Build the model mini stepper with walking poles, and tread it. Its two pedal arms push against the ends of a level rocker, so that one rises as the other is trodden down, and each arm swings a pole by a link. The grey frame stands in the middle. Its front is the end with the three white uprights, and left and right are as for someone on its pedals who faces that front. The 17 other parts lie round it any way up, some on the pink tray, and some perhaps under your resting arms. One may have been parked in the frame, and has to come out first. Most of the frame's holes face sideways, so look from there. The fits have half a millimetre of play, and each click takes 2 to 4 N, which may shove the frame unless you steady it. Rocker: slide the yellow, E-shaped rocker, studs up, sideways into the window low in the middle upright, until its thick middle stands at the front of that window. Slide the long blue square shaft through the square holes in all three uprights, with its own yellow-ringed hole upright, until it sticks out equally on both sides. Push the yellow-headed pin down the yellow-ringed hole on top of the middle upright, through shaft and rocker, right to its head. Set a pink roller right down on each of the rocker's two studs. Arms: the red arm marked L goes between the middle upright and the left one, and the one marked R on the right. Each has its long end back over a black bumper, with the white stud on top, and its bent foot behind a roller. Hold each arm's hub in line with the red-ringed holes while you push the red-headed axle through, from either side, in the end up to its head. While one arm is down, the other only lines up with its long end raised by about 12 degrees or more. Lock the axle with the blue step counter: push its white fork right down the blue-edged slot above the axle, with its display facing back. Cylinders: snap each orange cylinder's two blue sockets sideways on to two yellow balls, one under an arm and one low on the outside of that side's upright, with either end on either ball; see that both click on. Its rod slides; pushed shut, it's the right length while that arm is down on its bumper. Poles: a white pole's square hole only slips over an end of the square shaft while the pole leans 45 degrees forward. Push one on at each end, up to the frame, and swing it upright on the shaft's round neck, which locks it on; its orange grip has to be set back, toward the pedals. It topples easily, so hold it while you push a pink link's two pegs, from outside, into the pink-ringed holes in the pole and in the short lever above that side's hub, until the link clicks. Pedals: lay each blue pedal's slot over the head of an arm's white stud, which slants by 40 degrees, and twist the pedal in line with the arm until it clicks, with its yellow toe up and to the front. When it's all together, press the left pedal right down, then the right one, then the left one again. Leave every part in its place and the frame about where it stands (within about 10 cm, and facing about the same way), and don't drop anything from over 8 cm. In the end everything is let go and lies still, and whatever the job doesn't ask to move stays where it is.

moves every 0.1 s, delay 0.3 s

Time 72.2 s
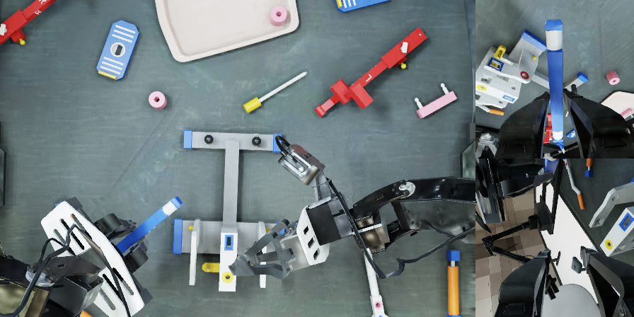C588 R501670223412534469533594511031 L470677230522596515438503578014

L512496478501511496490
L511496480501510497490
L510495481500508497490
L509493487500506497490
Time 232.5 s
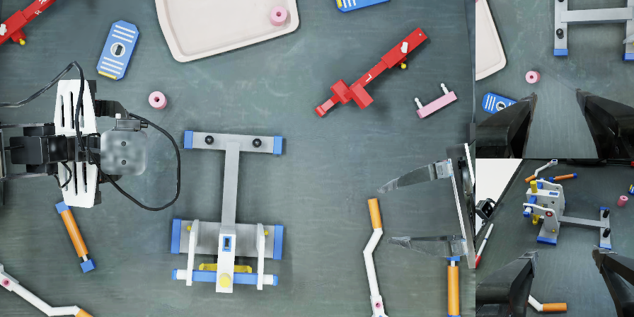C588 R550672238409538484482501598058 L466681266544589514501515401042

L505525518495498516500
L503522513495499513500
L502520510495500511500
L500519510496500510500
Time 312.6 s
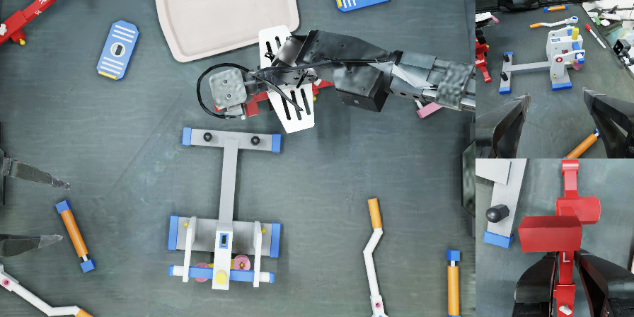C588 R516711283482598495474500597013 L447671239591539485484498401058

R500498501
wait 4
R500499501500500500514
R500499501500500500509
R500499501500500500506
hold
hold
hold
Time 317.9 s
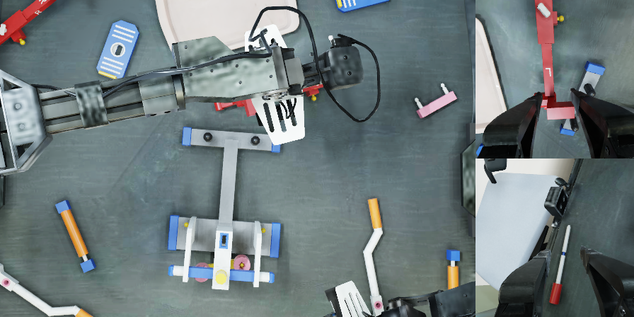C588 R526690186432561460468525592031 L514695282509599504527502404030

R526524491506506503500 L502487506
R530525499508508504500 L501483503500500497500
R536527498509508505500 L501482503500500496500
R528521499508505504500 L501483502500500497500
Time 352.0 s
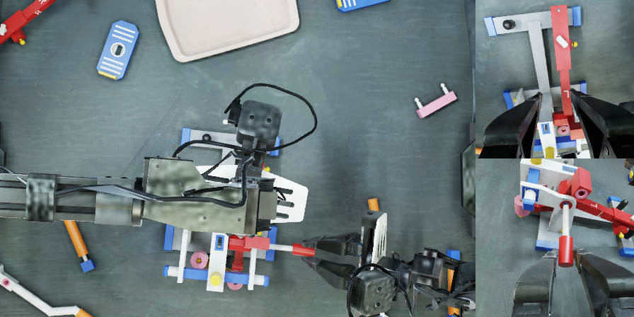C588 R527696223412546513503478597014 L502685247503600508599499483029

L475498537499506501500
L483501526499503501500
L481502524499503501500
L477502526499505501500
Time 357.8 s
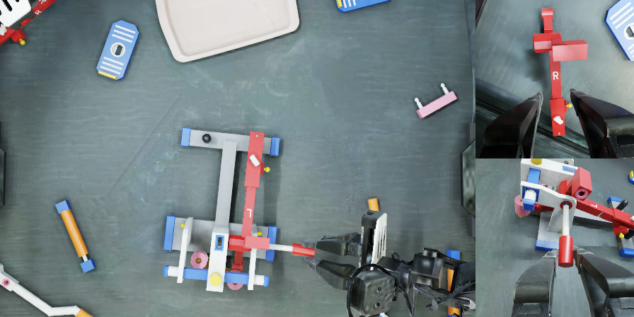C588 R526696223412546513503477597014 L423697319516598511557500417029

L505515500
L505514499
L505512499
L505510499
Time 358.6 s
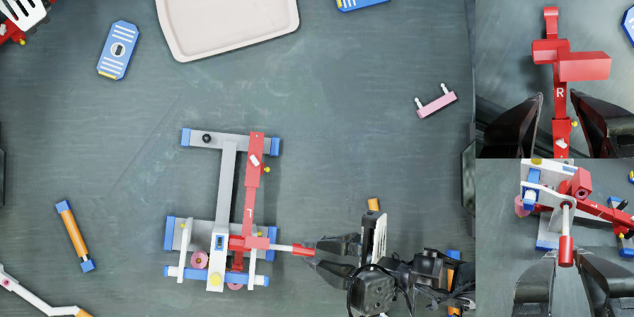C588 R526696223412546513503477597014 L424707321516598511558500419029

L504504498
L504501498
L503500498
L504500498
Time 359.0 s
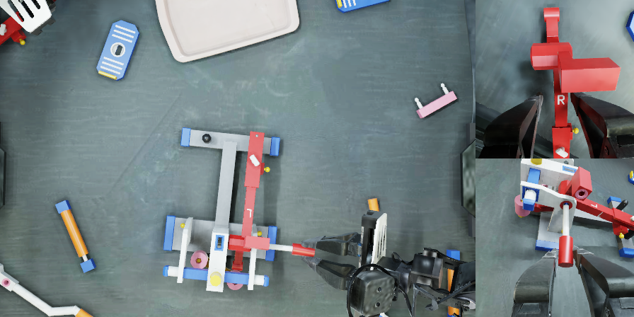C588 R526696223412546513503477597014 L425710321515598511559500419029

L503500498
L503499498
L502500498500500500476
L501499499500500500476
L500499500500500500487
L500499500500501500494
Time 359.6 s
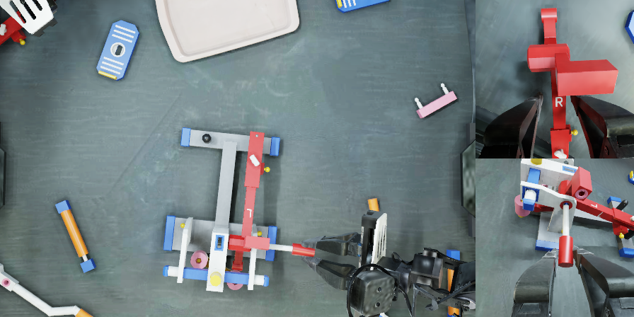C588 R526696223412546513503477597014 L425711321515598511558500419024

L500499500500501500494
L501499500500500500494
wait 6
L501485501
L501470500500501500490
L509459502502506500490
L516456503503511501490
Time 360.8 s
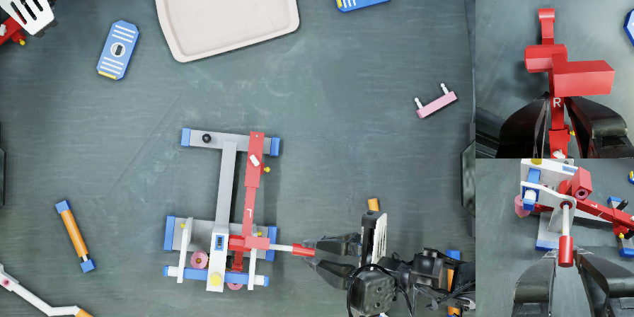C588 R526696223412546513503477597014 L425710320515598510558499419013

L523452498502517502490
L526447497503520503490
L526449493503521503490
L526452491504522504490
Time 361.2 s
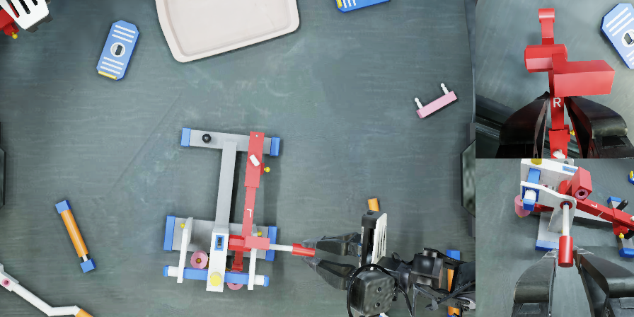C588 R526696223412546513503477597014 L429698319514599509551500414012

L525466490504522504490
L525477490504522504490
L526488489503522503490
L527495489503522504490
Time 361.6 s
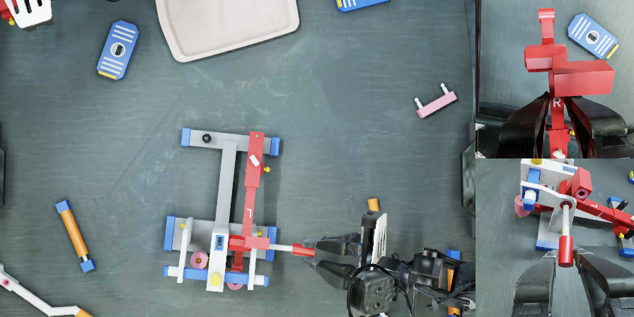C588 R526696223412546513503477597014 L438683316511599507526504403012

L527499488503521504490
L528500487503522504490
L527501486503522504490
L527500485503522504490
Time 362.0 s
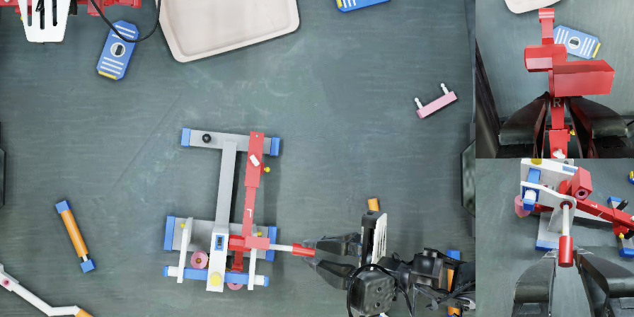C588 R526696223412546513503477597014 L447679311508599508498508400013

L526500484503521503490
L526501483503522504490
L526501482503522504490
L526501481504522504490
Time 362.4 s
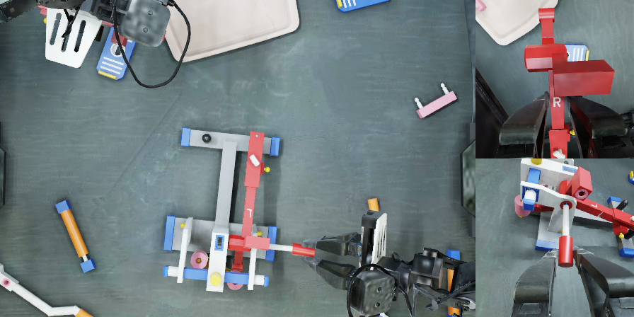C588 R526696223412546513503477597014 L456680305505600509470510405013

L526501480504521503490
L525501479504521503490
L524501477503522503490
L524501477503522504490
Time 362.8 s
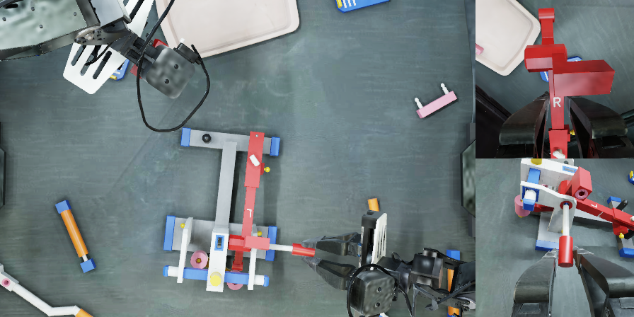C588 R526696223412546513503477597014 L465681297502599511445510417013

L523501475503522504490
L523501475504521503490
L522500473504521503490
L521501472504522503490
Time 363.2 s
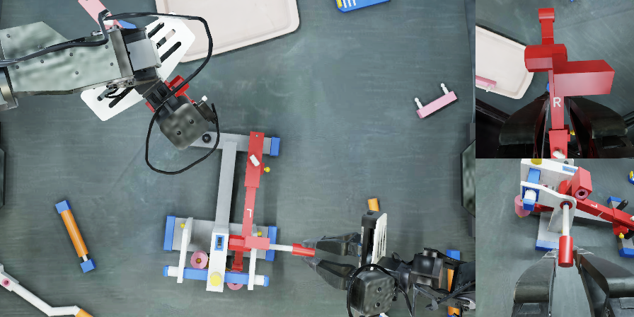C588 R526696223412546513503477597014 L473682288500599514424509436013

L520501471504522503490
L519501470504522503490
L519500470504521503490
L518500469504521503490
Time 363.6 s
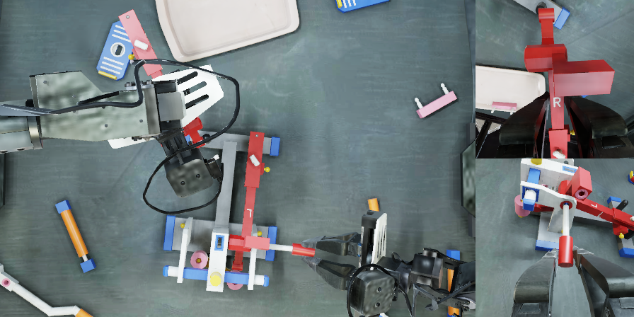C588 R526696223412546513503477597014 L480684277499598518409507459013

L516501470504520503490
L514501472504518503490
L511500477503515502490
L510499481502512501490
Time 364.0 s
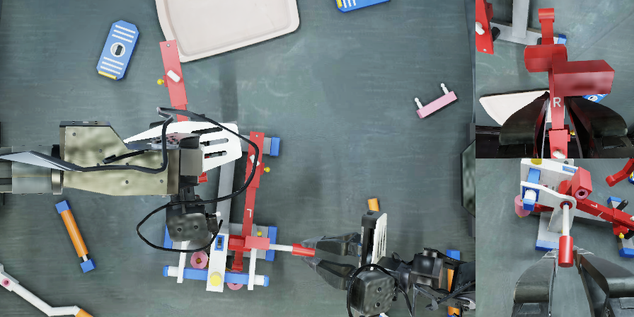C588 R526696223412546513503477597014 L486685265500597522401503485013

L507501485502509501490
L506503488502507500490
L503508488501504500490
L503510489
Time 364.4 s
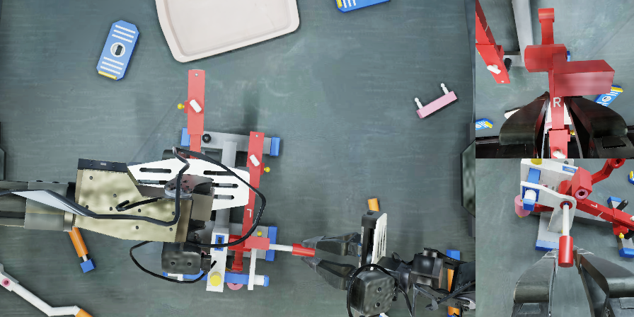C588 R526696223412546513503477597014 L489686256501597525400500504013

L500513491
L499509495
L499508496
L499508498
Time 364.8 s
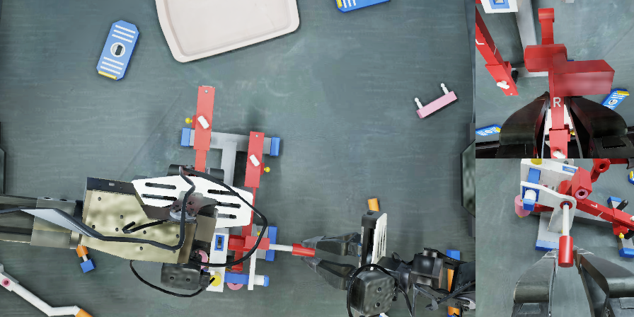C588 R526696223412546513503477597014 L490689251502596526400500509013

L498508497
L498508496
L498508497
L499508497
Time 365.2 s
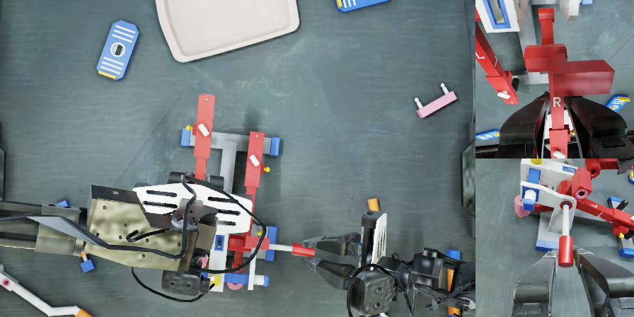C588 R526696223412546513503477597014 L490691249502596526400500509013

L499507498
L499504500
L499502501
L498502502
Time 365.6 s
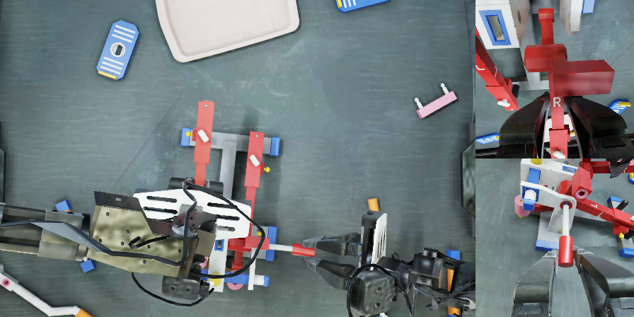C588 R526696223412546513503477597014 L490694247502596526400500509013

L499501502
L500501502
L499502502
L499501502
hold
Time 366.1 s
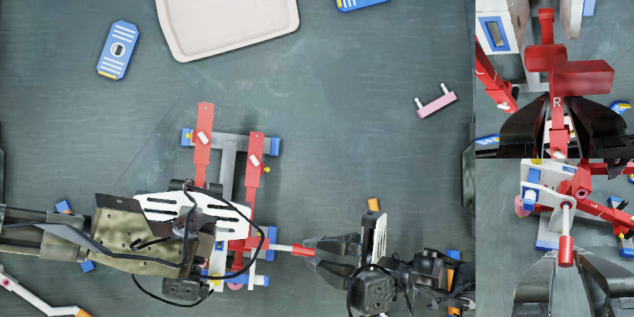C588 R526696223412546513503477597014 L490695247502596526400500509013

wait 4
L499500496
L499500491
L499501488
L498501485
L500500487
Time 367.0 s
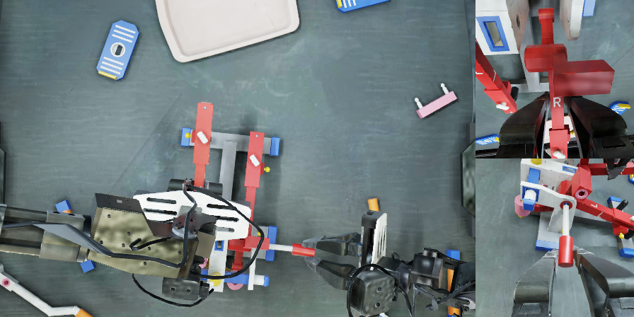C588 R526696223412546513503477597014 L490695247502596527400500508013

L500500487
L500500486
L500499486
L500499487
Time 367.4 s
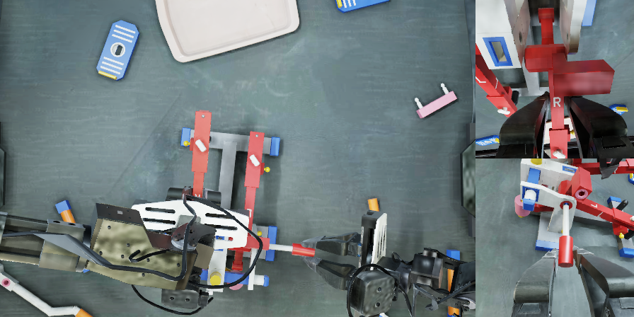C588 R526696223412546513503477597014 L489695244502596527400500508013

L500498490
L500499492
L501498494
L501498494
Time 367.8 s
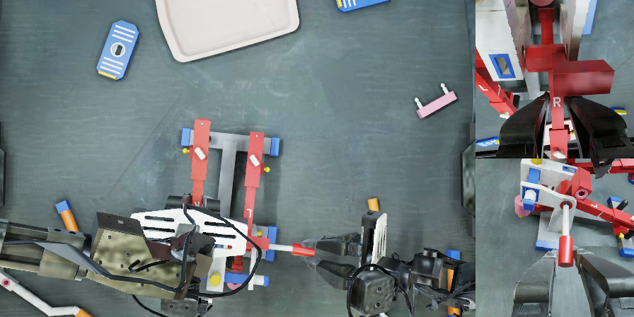C588 R526696223412546513503477597014 L489696241502596527400500508012

L501498494
L500498494
L500499495
L501498497
hold
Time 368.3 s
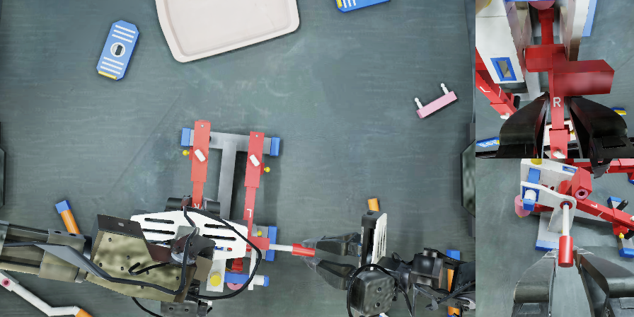C588 R526696223412546513503477597014 L489696241502596527400500508012

hold
hold
hold
hold
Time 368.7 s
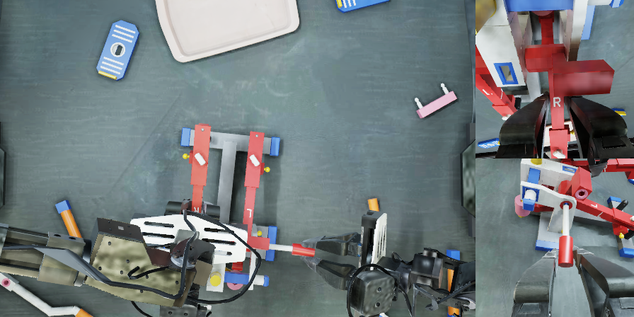C588 R526696223412546513503477597014 L489695240502596527400500508012

R500500500501499500490 L501499499
R499499500
R499499500502499500490
hold
R498500500
R498499500502500500490
R498499500
R498499500502500500490
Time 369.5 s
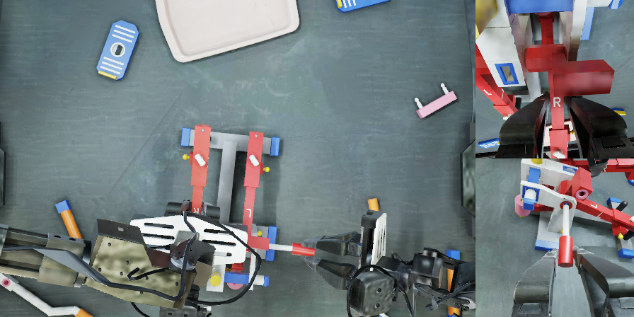C588 R526696223412546513502476597014 L489695239502596527400500508012

R498498500
R498498500
R499499500502500500490
R498499500
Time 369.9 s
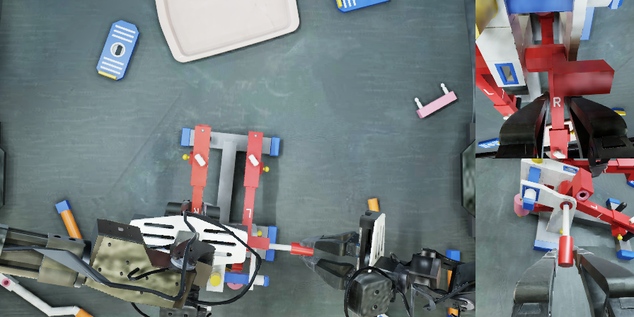C588 R526696223412546514502474597014 L489695239502596527400500508012

R497497499
R498498500
R498499500
R498499499
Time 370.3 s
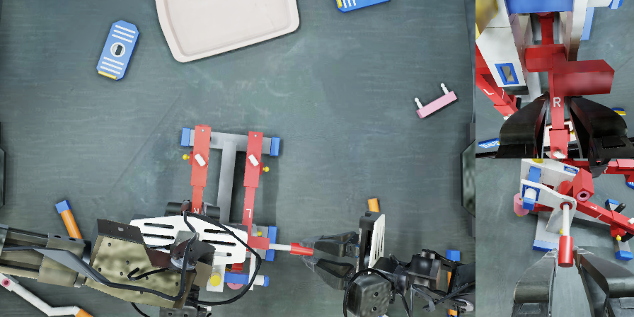C588 R526696223413546515502472596014 L489695239502596527400500508012

R498499500499499501490
R497498500
R498499501
R498498501499500500490
R498499502
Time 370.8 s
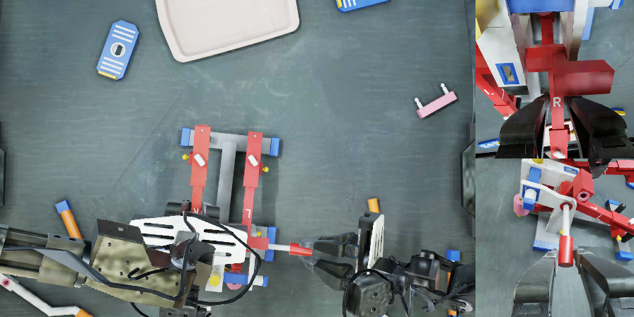C588 R525696223412546514502473596014 L488695239501596527400499509012

R498499501498500501490
R498499501
R500499501498500500490
R500499500
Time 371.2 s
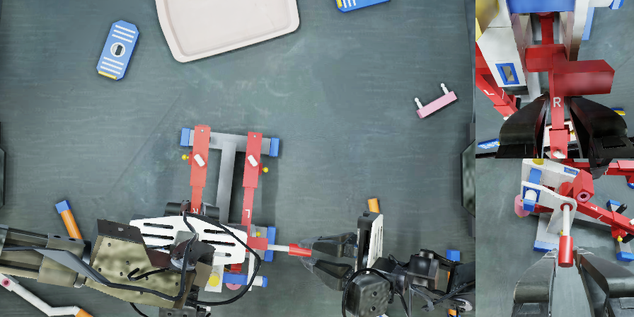C588 R525696223412546514501474596014 L488695239501596527400499509013

R500500500498500500490
R500500501497500501490
hold
R501500501
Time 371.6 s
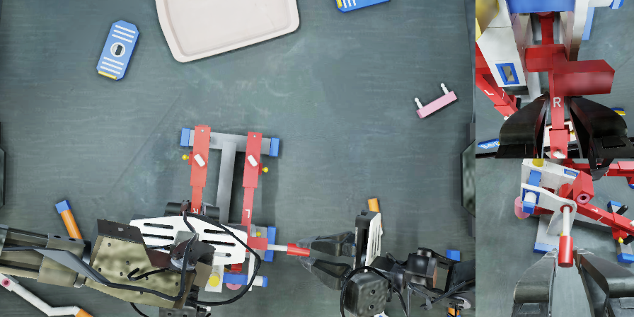C588 R525696223412546513501475597014 L489695239501596527400499509013

R500500501499500500490
R500500501498501500490
hold
R499500501498500500490
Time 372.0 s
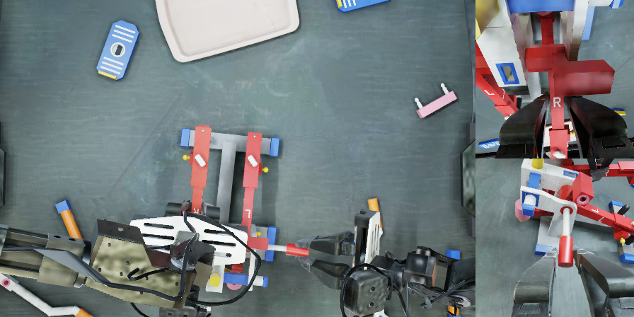C588 R524696223412546512501477597014 L489695239502596527400499509013

hold
R499500501498500500490
hold
R499500501
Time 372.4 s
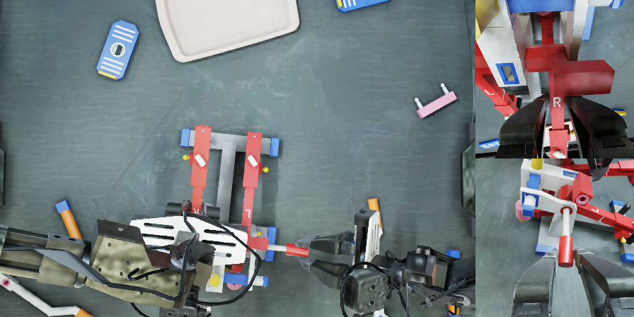C588 R524695223412546511501479598014 L489695239502596527400499509013

R498500501
R498499500
R497500501501501500490
R497500501
